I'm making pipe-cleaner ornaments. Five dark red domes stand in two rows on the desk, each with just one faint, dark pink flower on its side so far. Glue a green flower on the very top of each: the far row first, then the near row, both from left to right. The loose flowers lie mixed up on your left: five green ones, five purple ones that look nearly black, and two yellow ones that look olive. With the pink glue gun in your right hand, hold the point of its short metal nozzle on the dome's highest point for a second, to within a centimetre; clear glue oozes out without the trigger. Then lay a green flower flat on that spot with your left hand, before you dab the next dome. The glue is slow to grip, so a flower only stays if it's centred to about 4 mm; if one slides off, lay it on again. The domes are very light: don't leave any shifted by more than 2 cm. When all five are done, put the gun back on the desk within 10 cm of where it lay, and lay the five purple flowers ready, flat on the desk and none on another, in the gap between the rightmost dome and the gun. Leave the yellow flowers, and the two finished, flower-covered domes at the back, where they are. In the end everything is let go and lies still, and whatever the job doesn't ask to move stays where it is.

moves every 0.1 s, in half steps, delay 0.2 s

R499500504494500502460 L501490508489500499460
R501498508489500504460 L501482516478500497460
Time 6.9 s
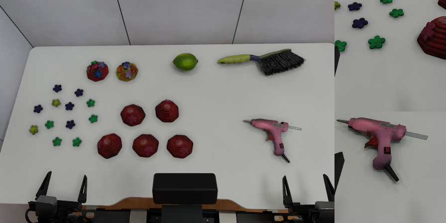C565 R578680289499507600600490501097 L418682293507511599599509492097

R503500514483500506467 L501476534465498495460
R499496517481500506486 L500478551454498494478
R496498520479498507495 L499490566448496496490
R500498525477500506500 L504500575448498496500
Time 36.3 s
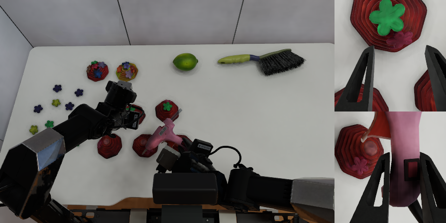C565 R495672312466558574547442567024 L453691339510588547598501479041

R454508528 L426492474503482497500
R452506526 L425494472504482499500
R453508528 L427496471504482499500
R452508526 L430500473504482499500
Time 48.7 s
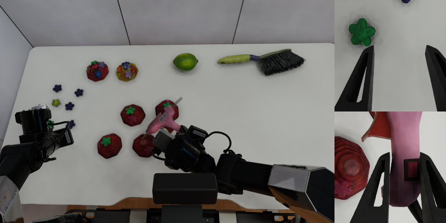C565 R496676322473558576552442563024 L402691324485586548595500530042

L468520500498486501500
L475518502497488499500
L483514499497492499500
L487514500498494501500
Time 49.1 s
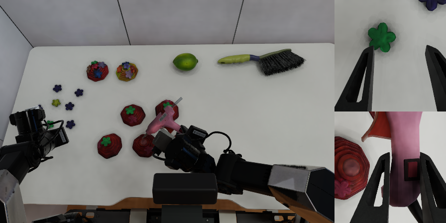C565 R496676322473558576552442563024 L397694325481586547593500537042

L489514499500494500500
L489516499499494498500
L489516499499492498500
L491516499498492501500
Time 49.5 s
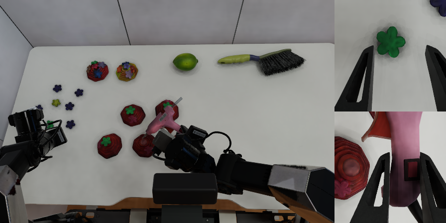C565 R496676322473558576552442563024 L395696325479586547592500540042

L493514498
L497508499
L499504498
hold
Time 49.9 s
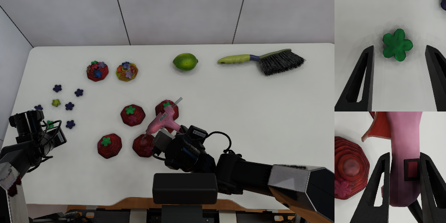C565 R496676322473558576552442563024 L394698325478586545590501543042

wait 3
R503512501 L498520501499496498500
R503524501 L498538501499494498500
R503528501 L499548496
R501524502 L500544494
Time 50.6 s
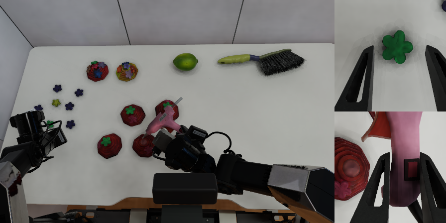C565 R497678322473558577552442563024 L393701325477586546589500545042

R500518500 L499534496
R498512501 L499528498
R497506499 L501516497500498500467
L501508497500498500467
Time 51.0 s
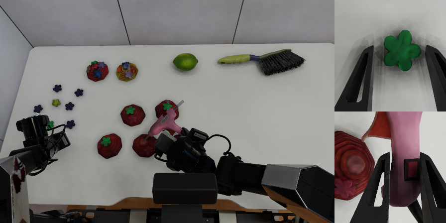C565 R497682322473558577552442562024 L393707325477586545589500545042

L503506495497500499479
L503506495496502499482
L504506494497502499482
L504506494497500497482
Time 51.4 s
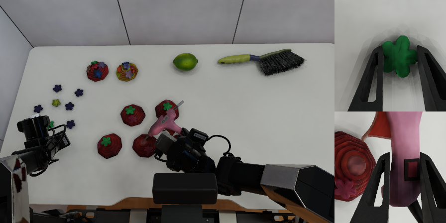C565 R497682322473558577552442562024 L393707325475585546589500546028

L503490495
L503474497
L511460501500508500490
L518450509505514503490
L529450511508518504490
L540456512508520504490
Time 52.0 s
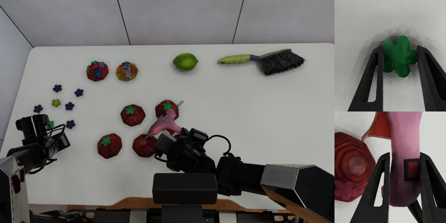C565 R497682322473558577552442562024 L395704323480588542591501543028

L546462512507520502490
L548466511507522502490
L548470511507522502490
L549472509506520500490
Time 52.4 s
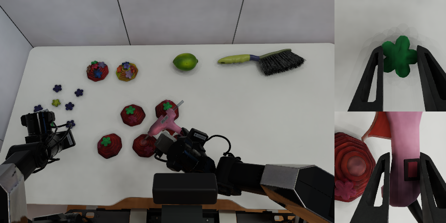C565 R497682322473558577552442562024 L404699324485588545595500530028

L549472509506520500490
L550474511507520502490
R500482500 L552474510507520502490
R500468500 L553476508504522501490
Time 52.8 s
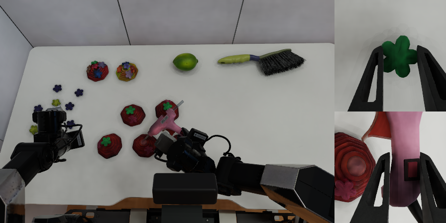C565 R497682322473558577552442562024 L413696325492588548599500517028

R515456499501504502490 L551476508504522501490
R528452497503506503490 L552476510506520500490
R552466491503508501490 L552476510506520498490
R568478488501510502490 L554478510504520499490
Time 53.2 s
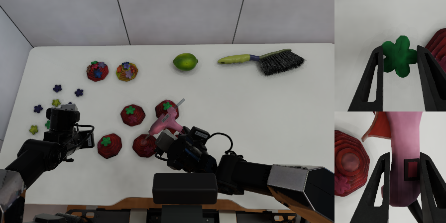C565 R499677321474559577552442562024 L423693325498587549600500503028

R572492489500510500490 L553478508504520501490
R567500493499510498490 L553480508504520501490
R551502494500508500490 L553480508504520499490
R539502496 L554482510502520499490
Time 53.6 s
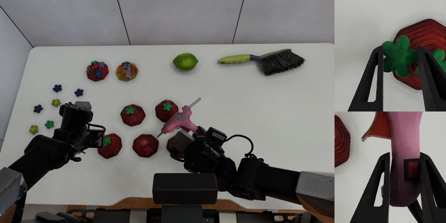C565 R511673319477558578556442559024 L433690325505587549599500490028

R531502498 L553482508502522499490
R529500499502504499490 L555484507504522499490
R528502497500506500490 L555486507504520499490
R528502497 L556488505502520499490
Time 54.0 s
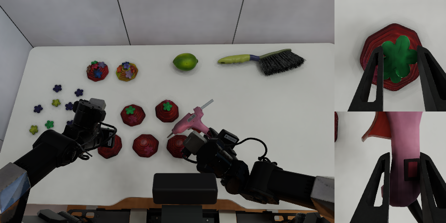C565 R517674318479558579558442558024 L443687326512587548597500476028

R529502499 L552492504503520501490
R527504498500504500490 L547498501503518501490
R518502498 L534500501502512499490
R512504498 L526502502504508499490
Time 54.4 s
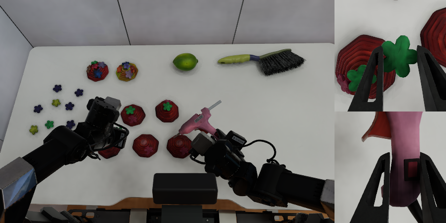C565 R522674318481558579559442556024 L452687325517587546593500464028

R508504499 L520504502504506499490
R508504499500502500490 L519504500504506499490
R509504501 L515506499
R507502502 L515506499504504499490
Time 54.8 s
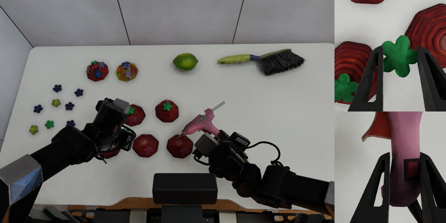C565 R523675317481558579559442556024 L456689325520587545592500460028

R507502502 L513506502504506499490
R506502500500502500490 L513504502
R506502500 L509500503
L505496503
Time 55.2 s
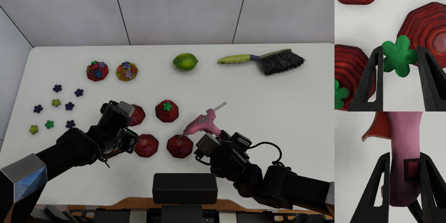C565 R524676317482558580560442556024 L458691324521587545590500457028

L503494503
L504492505
L504492505
L502492506
L501494504
L501496504
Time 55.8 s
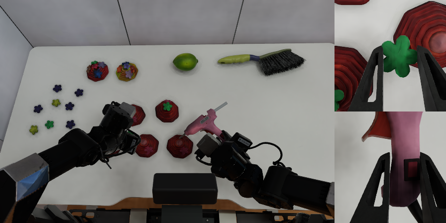C565 R524676317482558580560442556024 L459691324521587545590500457028

hold
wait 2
L519504494500508500490
L540510487500514500490
L551520481498518501490
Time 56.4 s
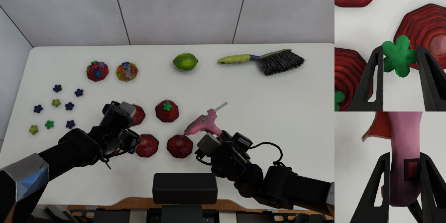C565 R525676317482558580560442556024 L460691324522586545590500456028

L551528481498520501490
L532528487498512501490
L513528489497506503490
L503522495
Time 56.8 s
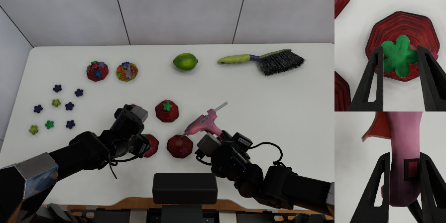C565 R525676317482558580560442556024 L468693322528586544585500447028

L501518497
L501512497498500501515
L499508498498500501515
L499506496498500501512
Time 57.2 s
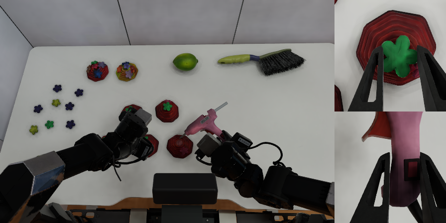C565 R525676317482558580560442556024 L469695321527586543584500446029

L499506498
L499504498
L499504498
hold
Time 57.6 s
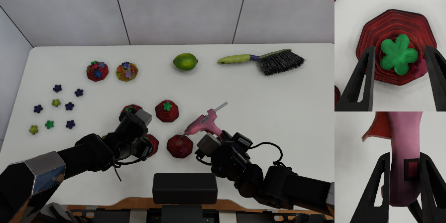C565 R525676317482558580560442556024 L469696321527586543584500446041

L499486498
L500470500
L481460506502494499500
L461458511502488499500
L440468516501484497500
L431476521503482497500
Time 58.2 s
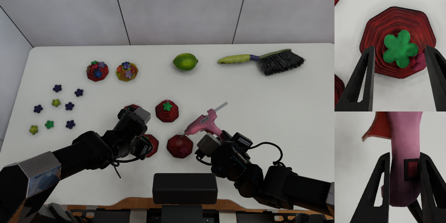C565 R525676317482558580560442556024 L465692321525587542586501449041

L424486519504482499500
L423492515502482499500
L423494515502482499500
L423494517502480499500
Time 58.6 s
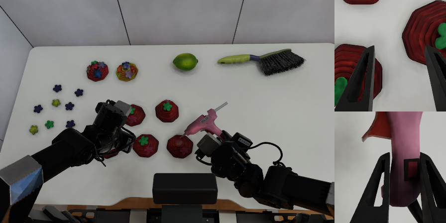C565 R525676317482558580560442556024 L452689325521587545591500458041

L423494517502480499500
L423494517502482499500
L423496517502482499500
L423496517502480499500
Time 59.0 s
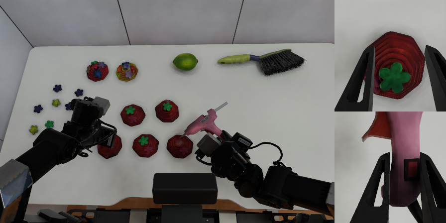C565 R525676317482558580560442556024 L438689329515587548595500469041

L423498515500480500500
L425498514500480500500
L423500517500480500500
L424504519500482500500
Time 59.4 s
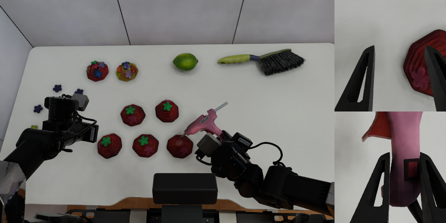C565 R525676317482558580560442556024 L424689331510586549598500480041

L424508519500480500500
L423512517500480500500
L425512516500482500500
L425516516498482501500
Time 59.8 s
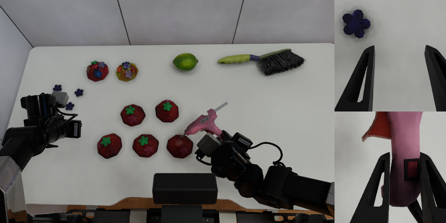C565 R525676317482558580560442556024 L410690334504586550600500492041

L426518518498482501500
L430518517499482498500
L453514511499488498500
L461514509498490501500
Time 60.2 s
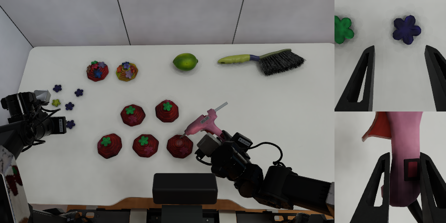C565 R525676317482558580560442556024 L397692337498586550600500503041

L463514510500492500500
L463514510500492500500
L469512508498492501500
L480508504
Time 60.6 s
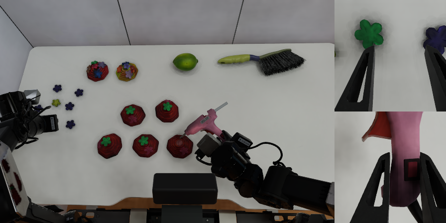C565 R525676317482558580560442556024 L390695339495587550600500509041

L485508505500496500500
L486510503
L484510503500496500500
L486512503
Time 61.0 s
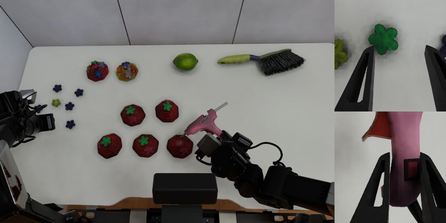C565 R525676317482558580560442556024 L387696340494586550599500512041

L486512503500496500500
L488512502
L494508500
L497504499
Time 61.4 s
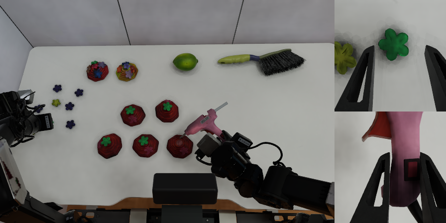C565 R525676317482558580560442556024 L385698340493586550599500514041

hold
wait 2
R499512498 L498518501500498500500
R499526496 L498538501500496500500
R499528496 L499546498
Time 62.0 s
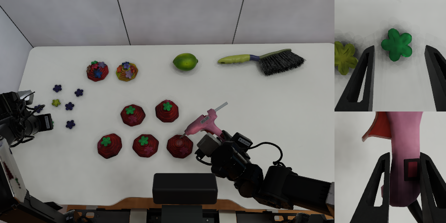C565 R525676317482558580560442556024 L384699341492586550599501514041

R499526498 L501544496
R498518501 L501534497
R498514501 L501528497
R498508501 L502516499498500501468
